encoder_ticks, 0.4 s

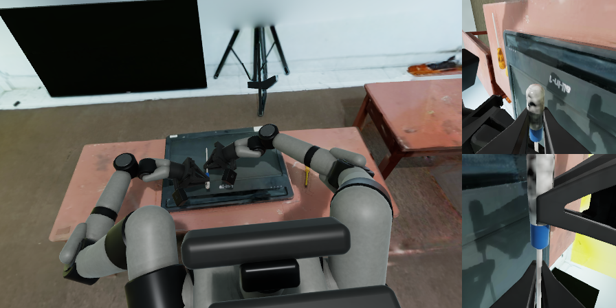R joints -45 21 -54 -75 -54 -50 -15, 457 90 142, 1 82 -57, 1 57 82, 4. L joints -12 46 -11 -102 -44 -77 -35, 397 97 147, -1 -81 -58, 1 58 -81, 12. Camera -107 39 893, 63 -4 -78, -10 -99 -3
1532,2289,1434,1198,1431,1480,1878,4,1907,2576,1925,883,1553,1169,1644,12

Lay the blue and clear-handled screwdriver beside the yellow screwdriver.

1533,2289,1435,1198,1432,1481,1877,0,1908,2574,1927,886,1552,1165,1647,41
